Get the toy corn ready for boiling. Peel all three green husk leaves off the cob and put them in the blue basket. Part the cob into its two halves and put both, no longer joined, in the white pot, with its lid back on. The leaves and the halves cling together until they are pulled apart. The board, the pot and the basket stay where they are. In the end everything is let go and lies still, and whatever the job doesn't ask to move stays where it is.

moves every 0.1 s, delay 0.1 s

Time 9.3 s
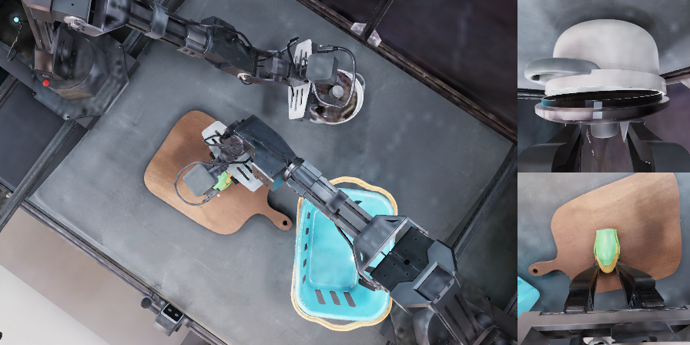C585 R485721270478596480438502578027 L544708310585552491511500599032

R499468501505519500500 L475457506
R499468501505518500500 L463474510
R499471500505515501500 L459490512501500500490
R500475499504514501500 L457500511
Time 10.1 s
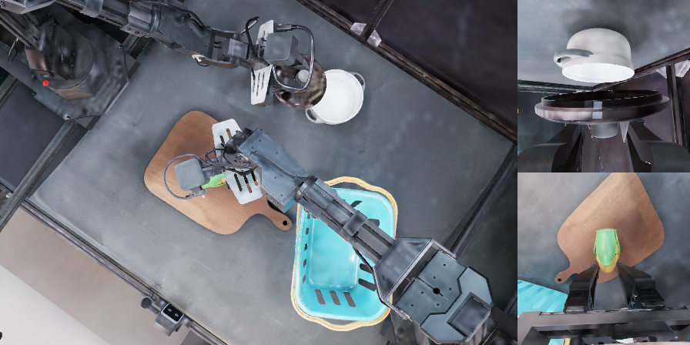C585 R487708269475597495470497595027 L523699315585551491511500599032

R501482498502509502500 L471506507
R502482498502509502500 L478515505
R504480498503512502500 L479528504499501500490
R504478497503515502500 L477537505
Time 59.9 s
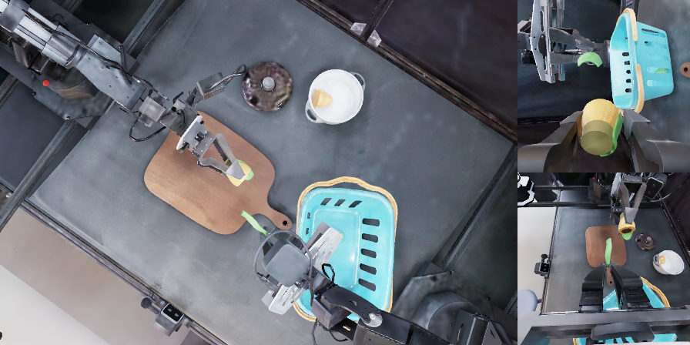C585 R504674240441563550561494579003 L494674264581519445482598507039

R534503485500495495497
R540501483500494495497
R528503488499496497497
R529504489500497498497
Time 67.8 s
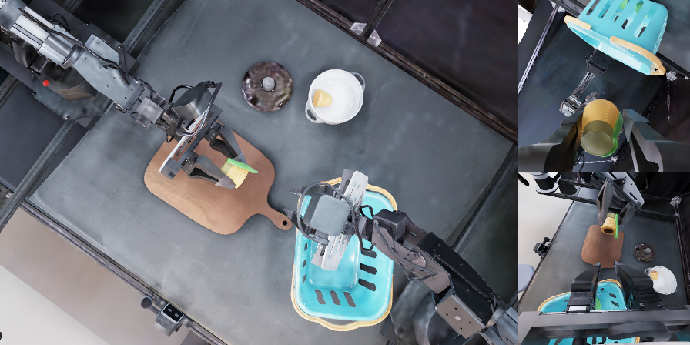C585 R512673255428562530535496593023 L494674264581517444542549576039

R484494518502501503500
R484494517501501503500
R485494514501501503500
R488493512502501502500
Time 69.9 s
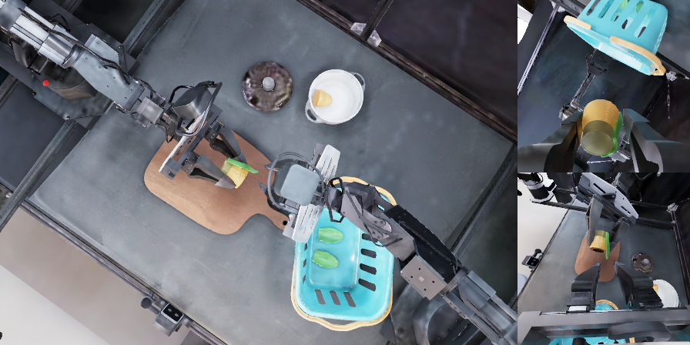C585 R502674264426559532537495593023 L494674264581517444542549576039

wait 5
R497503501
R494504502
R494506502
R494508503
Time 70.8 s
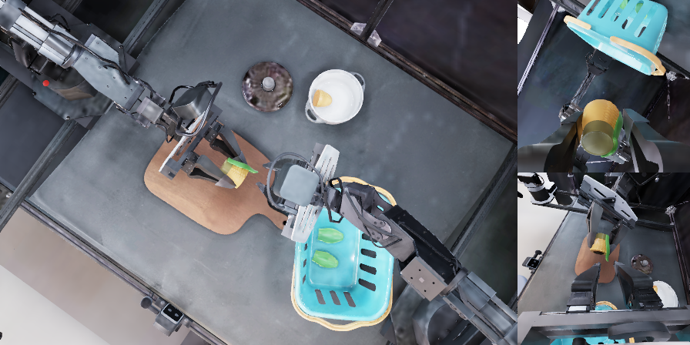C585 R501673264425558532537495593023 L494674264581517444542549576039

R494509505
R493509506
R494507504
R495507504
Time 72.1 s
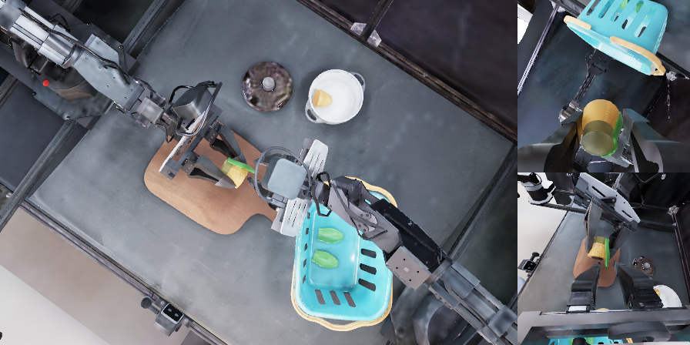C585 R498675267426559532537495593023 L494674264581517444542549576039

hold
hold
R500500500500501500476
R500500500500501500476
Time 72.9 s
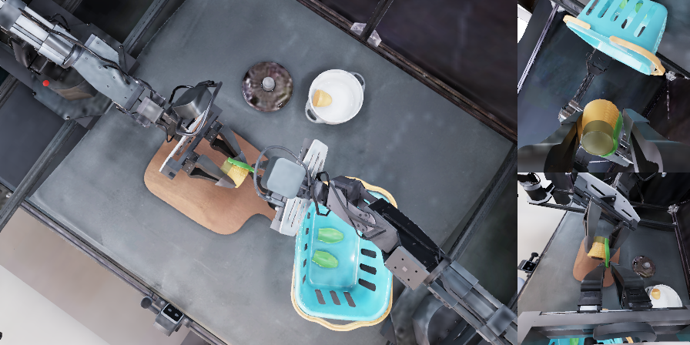C585 R498676267426559533537495593006 L494674264581517444542549576039

hold
hold
hold
hold
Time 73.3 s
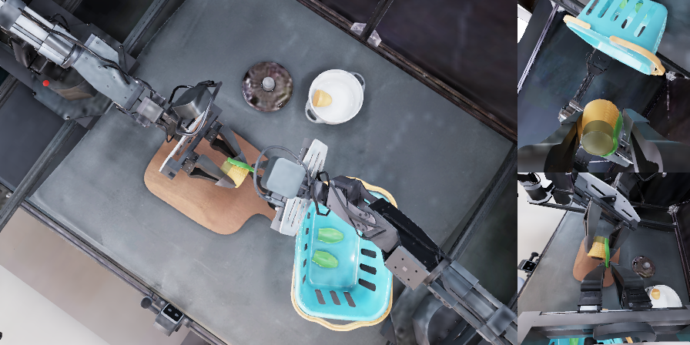C585 R498676267426559532537495593006 L494674264581517444542549576039

hold
L500501500500500500525
L500501500500500500525
L501501501500499500517
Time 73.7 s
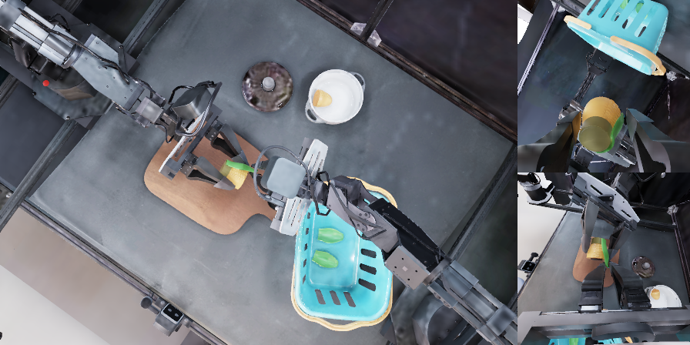C585 R498675267426559533537495593004 L494674264581517444542549576053

hold
R501502499
hold
hold
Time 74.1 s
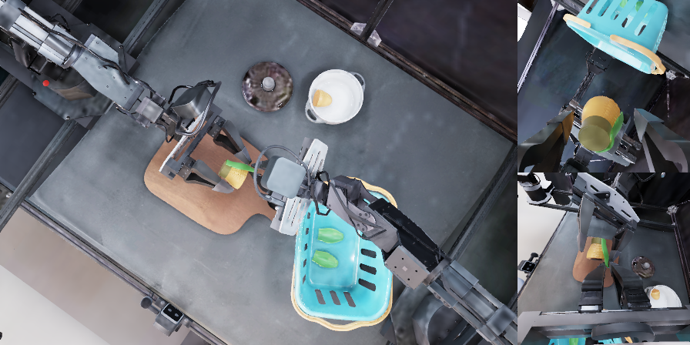C585 R498675267426559533537495593004 L495673264581517444542549576063

L500502500485497512500
L500500500468494523500
L500501500459491529500
L502501502458490530500
L502501504458490530500
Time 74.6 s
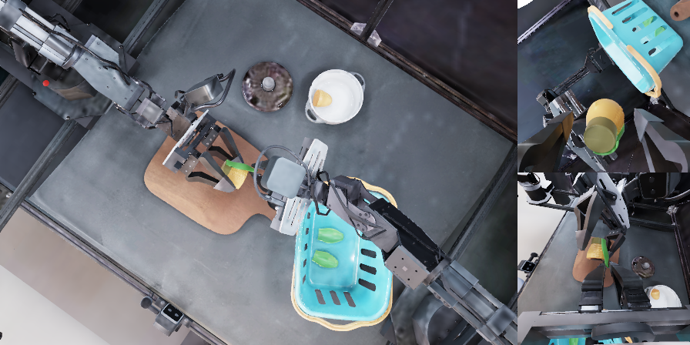C585 R498675267426559533537495593004 L494673263581517444518584551063

L502502504458490530500
L502502503474494519500
L501503501490497508500
L501503502
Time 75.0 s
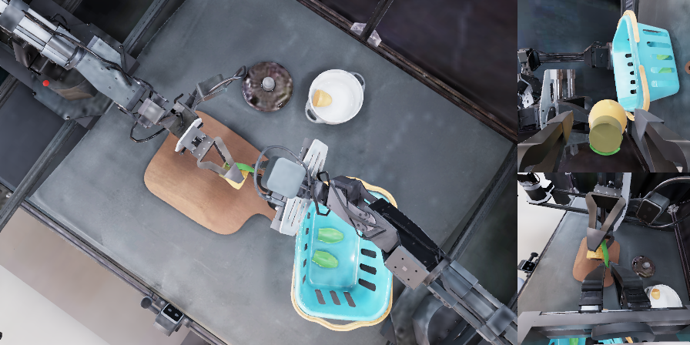C585 R498676267426559533537495593004 L494673263581517444486599510063

L501502502
L501502502
L501502502
L500502501
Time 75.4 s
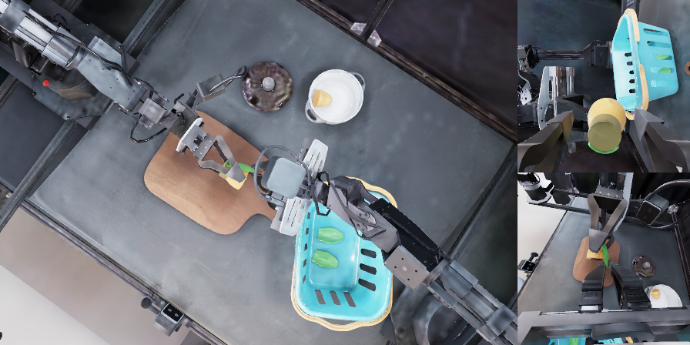C585 R498676267426559533537495593004 L495673263581517444486599509063

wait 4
L500501501501500500461
L500501501501500500461
L500501501500500500474
L500499501500500500489
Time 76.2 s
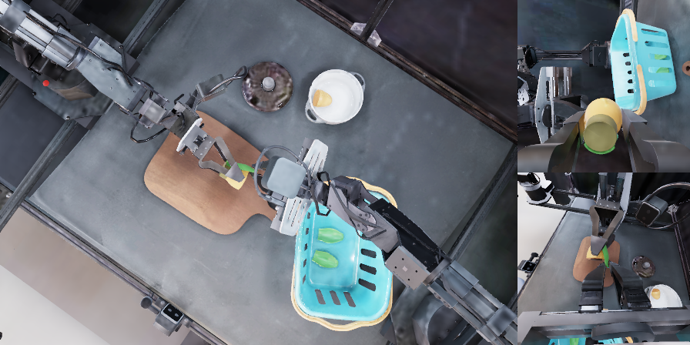C585 R498676267426559533537495593004 L495674263581518444485598510035

L500499501500500500490
L500499500500500500490
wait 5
R506501509
R512501518
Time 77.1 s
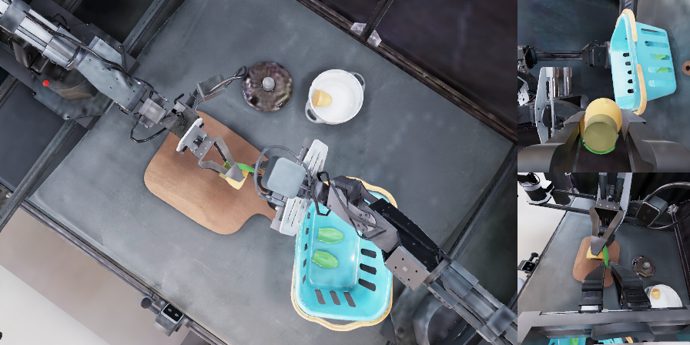C585 R498675267426559533537495593004 L495674263581518444485598510034

R520501523499500499497
R527501527
R533501511499502497497 L497500496
R538502496498503496497 L495502494
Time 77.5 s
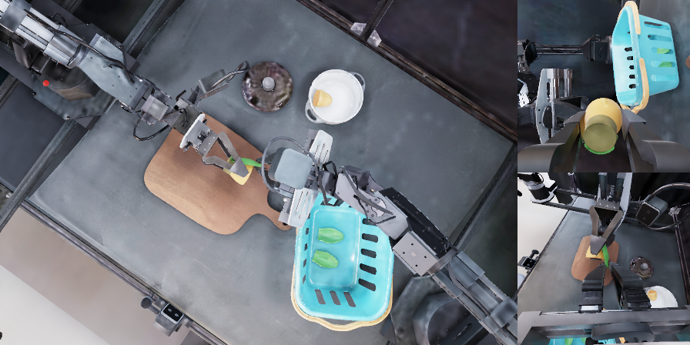C585 R502675270425559530534496594004 L496673265582518446485598509034

R540502483498502495497 L494502493
R530497472499500497497 L496501496
R526497468500499497497 L497501498
R526498467500500497497
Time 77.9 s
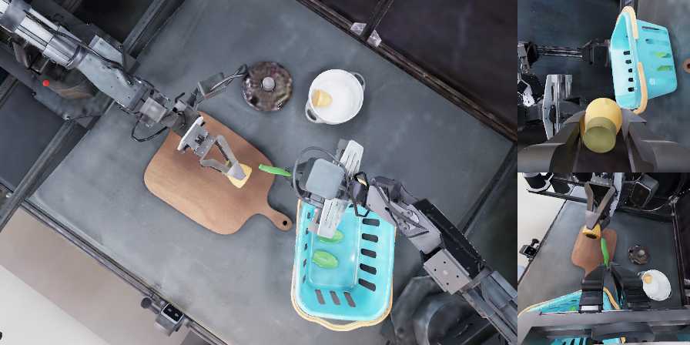C585 R514675264429563530535495594004 L495674263581518445485598510034

R520499475
R520500475500500498497 L498499505503499499490
R522500471500499497497 L498500511506499499490
R524500468501499497497 L497501514508498499490
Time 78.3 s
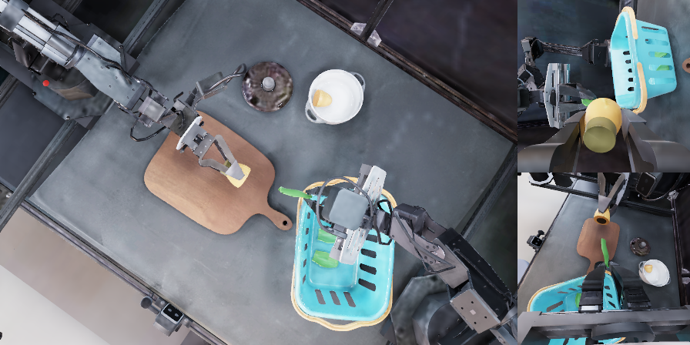C585 R523674253431565531535493593004 L494673264581519445486598512034

R518502474 L499501513507498499490
R518503475501499498497 L501503518509497500490
R521504471501500498497 L502505523512497500490
R524504467502499498497 L503505527515496500490
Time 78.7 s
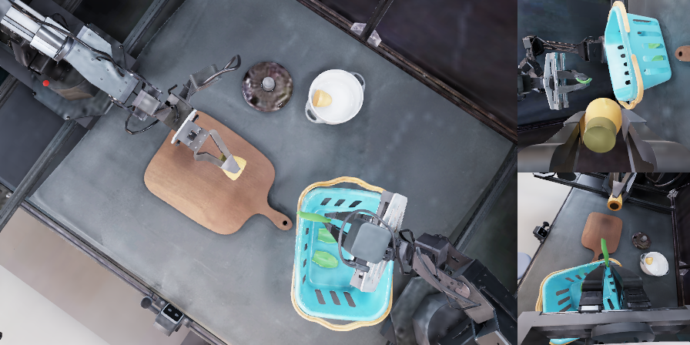C585 R531673244432566532534490593004 L493673269582524448486596522034

R518504475 L503505521512497500490
R517515478499499495497 L506506519512497501490
R518525478497499492497 L509507520514497501490
R519531474496498490497 L511507522515497502490
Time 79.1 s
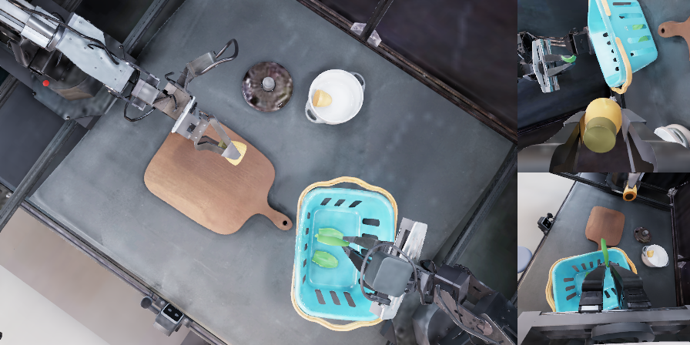C585 R537675236433567533533487594004 L493675274583531454485592535034

R513523482497498493497 L510502516510497501490
R508529489493498489497 L516504516512498502490
R506538493490499485497 L522506518516499503490
R503534494490499487497 L520507517514498503490
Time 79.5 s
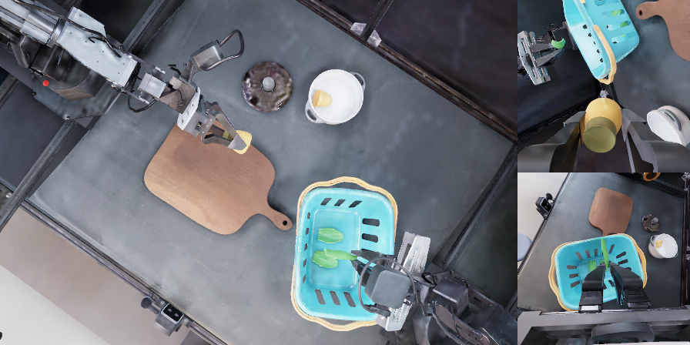C585 R542683230440575528530488595004 L496678280583540460482585549034

R502535496490498485497 L524510517516499505490
R502540498488499482497 L529514517518500508490
R500544499489499483497 L531515519519501508490
R498542501491499488497 L530513518517502508490
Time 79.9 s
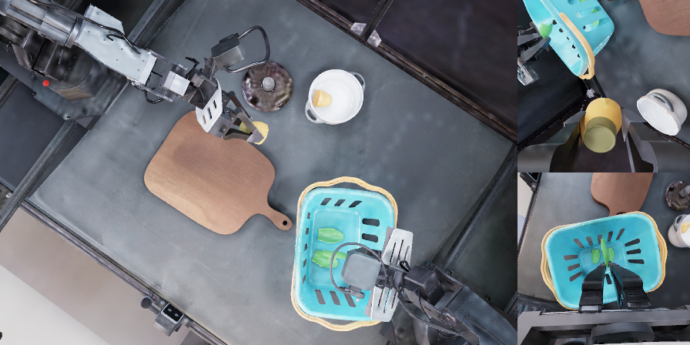C585 R543696228456588517527495596004 L503682285579553469477572566034

R497540502493499491497 L527511516514502507490
R498542501496499494497 L528511516512502508490
R499544500498499496497 L529513518513502509490
R500539498 L526510516512502508490
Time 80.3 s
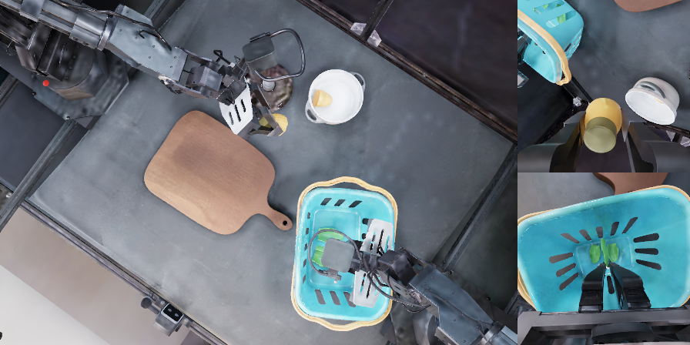C585 R542712229465593510525499597003 L513688290571567478475553581034

R501524498 L528512518514504509490
R502512497 L533514520516506510490
R502506497 L525509516511504507490
R502506498 L526508518510504507490
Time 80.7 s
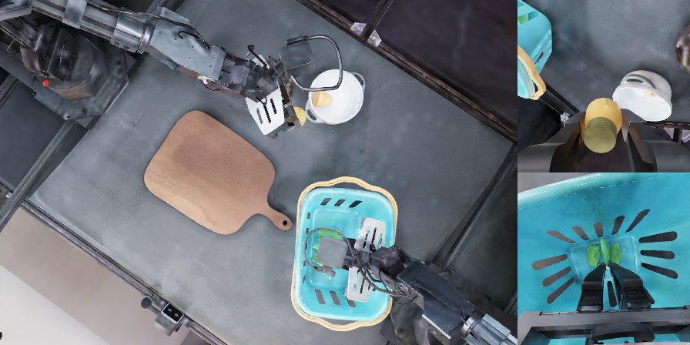C585 R542716229465593511526499597003 L521693295562577486475536590034

R502506497 L531510519512507509490
R502505497 L525509517509505508490
R501504498 L526509518509505508490
R500502498 L530510520510508509490
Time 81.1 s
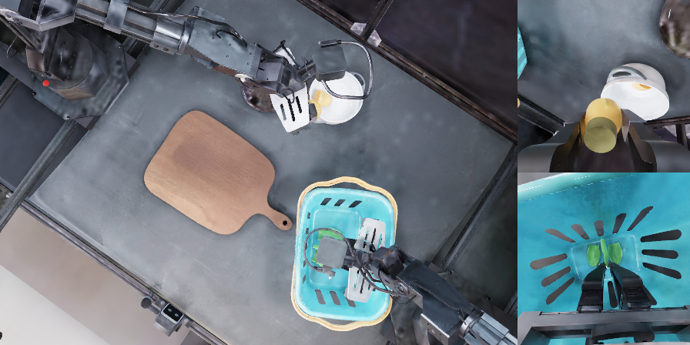C585 R542717229466593510525499597003 L528698298553584490480524595034

R500501500 L526508517508507508490
L526507518507507508490
L527507518507507507490
L527507518506507507490
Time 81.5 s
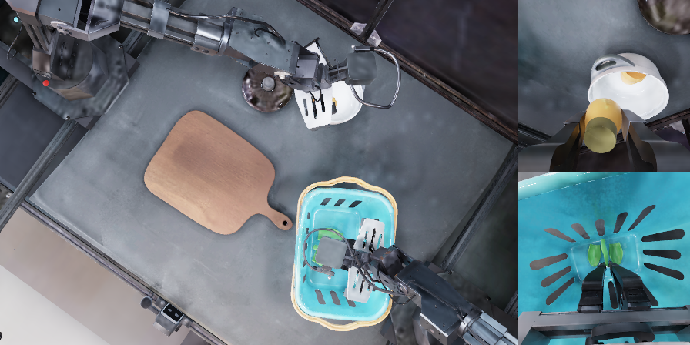C585 R542718229466594509525499597003 L536703303542590495490511599034

L519502513504504504490
L515500512503503503490
L515498511502504502490
L516498512502504502490
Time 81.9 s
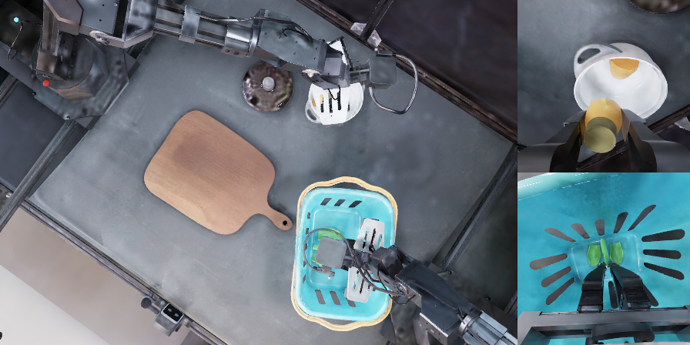C585 R542718229466594509525499597003 L542707306535594497497504600034

L514498512502502502490
L513496511501501501490
L511495509501502500490
L511495509501502500490
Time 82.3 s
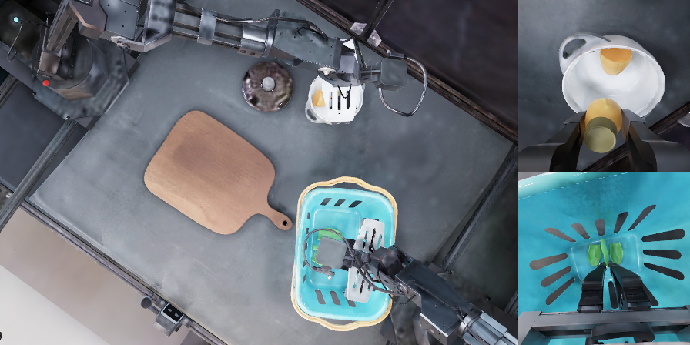C585 R542718229466594509525499597003 L545709308531595498503501600034

L511495509501501500490
L510495510501501500490
L508493509
L506491507
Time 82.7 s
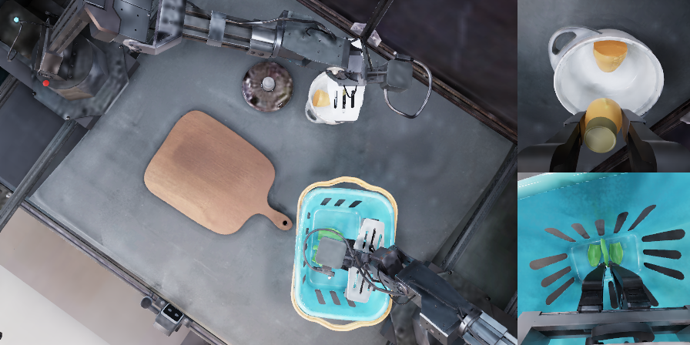C585 R542718229466594509525499597003 L547710309529596498506500600034

L505491506
L504491505
L504491505
L504491505
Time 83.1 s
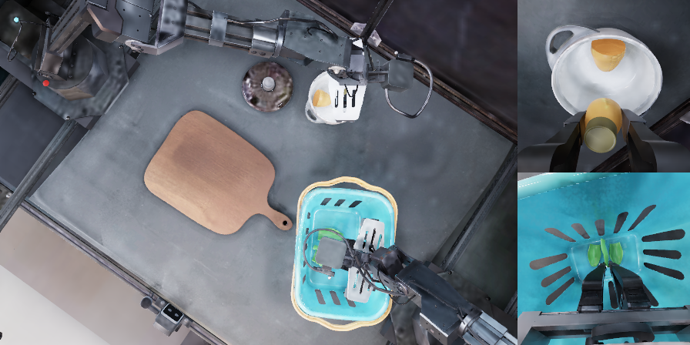C585 R542718229466594509525499597003 L548710309529596498506500600034

L503492505
L503494504
L502495501
L501496500
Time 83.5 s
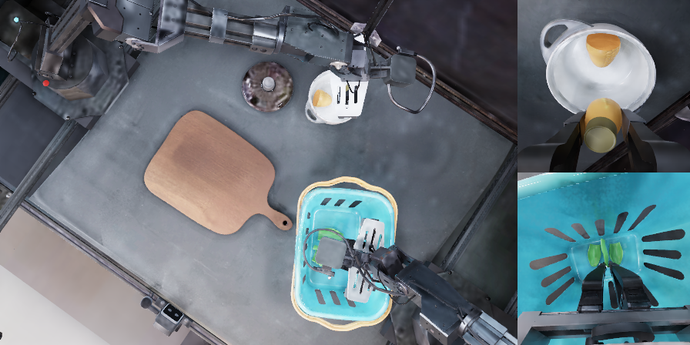C585 R542718229466594509525499597003 L549709311530595499505500600034

L501497500
L500497500
L500497500
hold
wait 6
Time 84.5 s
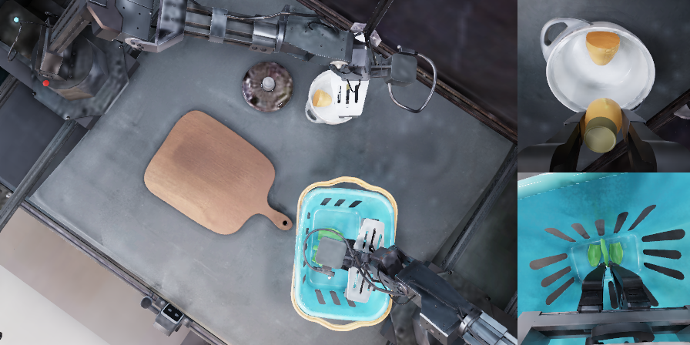C585 R542718229466594509525499597003 L549708311531595499505500600034

hold
hold
hold
R500500500500500500521
R500500500500500500521
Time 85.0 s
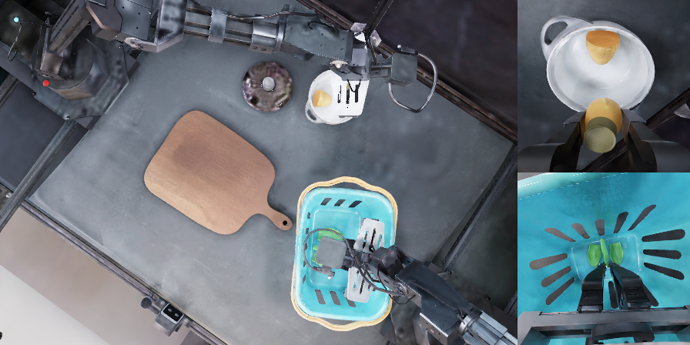C585 R542718229466594509525499597009 L549708311531595499505500600034

R500500500500500500515
hold
hold
hold
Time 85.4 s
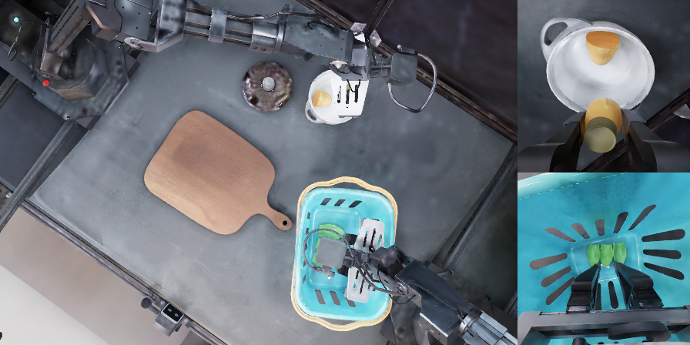C585 R542718229466594509525499597023 L549708311531595499505500600034

hold
R500488500500501501506 L501507501
R500476500500501502506 L501513502
R498462502501501503500 L501519502
R497456504501501503500 L500524503
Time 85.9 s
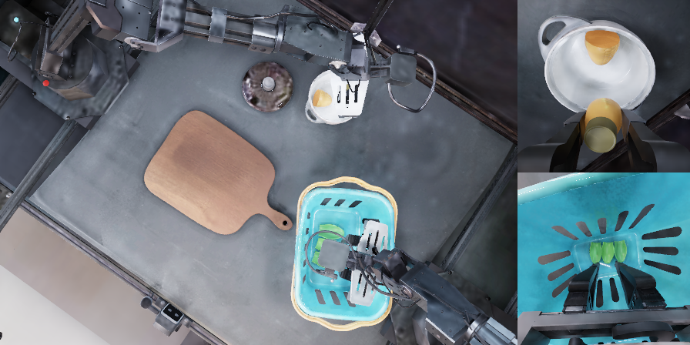C585 R543712228466594508525501597029 L549709311532595498505500600034

R496456504502500503500 L499527502
R497456504502500502500 L498531501
R496455504 L498532500500500503490
R496457504 L497532499500500503490
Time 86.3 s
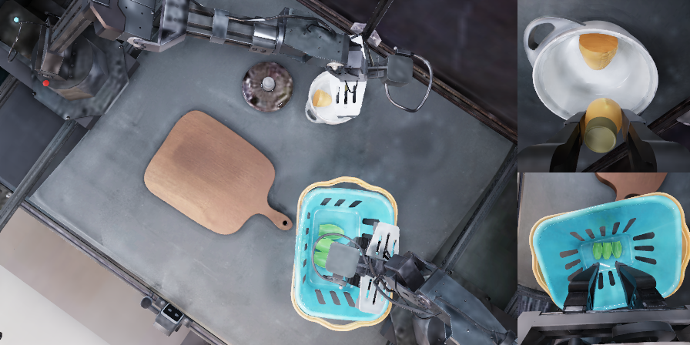C585 R543700228465593509525500597029 L550714312533594498505500600034

R496468504 L497525499
R496473504 L497523499
R497475503501500500500 L497522499
R497475503 L497521499
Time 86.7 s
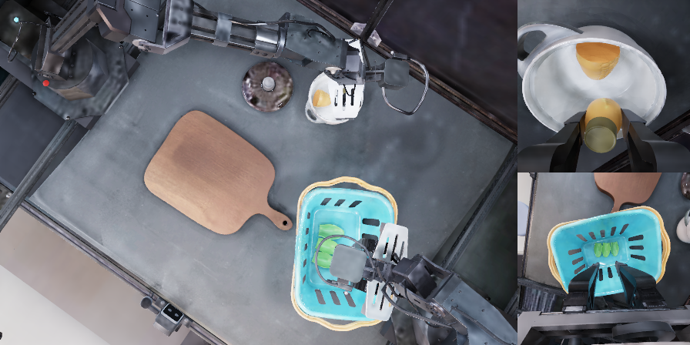C585 R543691228465593509525500597029 L550718312533594498505500600034

R496478503 L497520499
R495481503 L497519500
R496483502 L497518500
R496484502501500501500 L497517500
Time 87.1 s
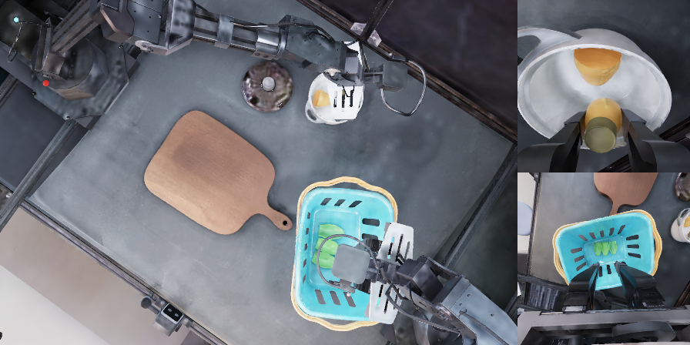C585 R544685228467594509526500597029 L550720312533594498505500600034

R496484502 L497517500
R496484502 L496518500500500503490
R495486502 L496518500500500503490
R495489501 L496516500500500503490
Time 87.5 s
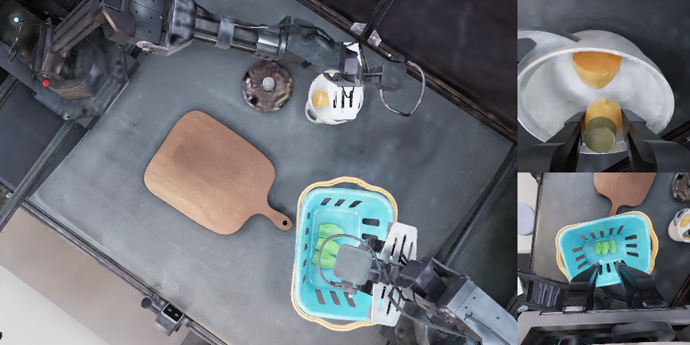C585 R544682228467594509526500597029 L550722312533594498505500600034

R495491502 L497514500
R496493501 L497514500
R495492502 L497514500
R495492502 L497513500
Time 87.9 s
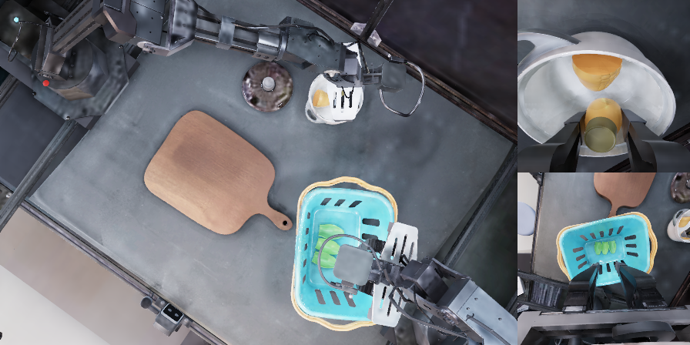C585 R544682228467594509526500597029 L549723312532595498504500600034

R496493501 L498510500
R497495501 L499505500
R498497501 L499503500
R499498500
